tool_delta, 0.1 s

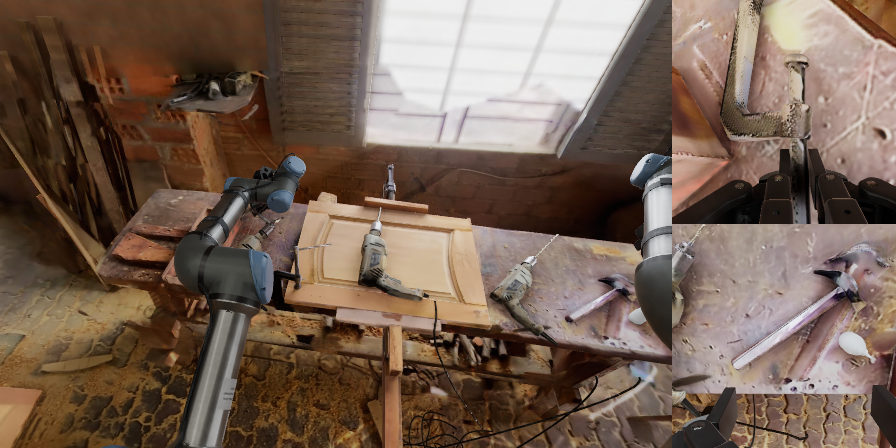R 877 704 629, 1 100 5, 99 0 -12, 88. L -274 969 1013, -54 83 14, 68 32 66, 14. Camera 995, 2 71 70, 100 -3 0

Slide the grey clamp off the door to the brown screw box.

R500500500500500500500 L498500502500499500490
